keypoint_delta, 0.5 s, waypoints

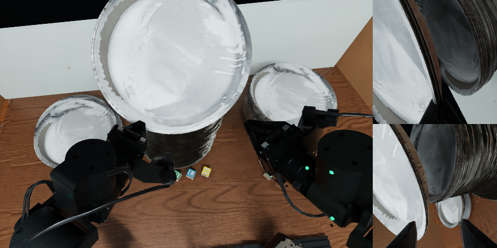R 115 391 188, -45 43 78, 43 87 -23, 38. L -104 416 213, 22 38 90, -42 87 -26, 4. Camera 912, -2 89 46, 100 2 0

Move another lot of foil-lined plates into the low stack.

R476508527489498494500503499 L515504505486501502482509501
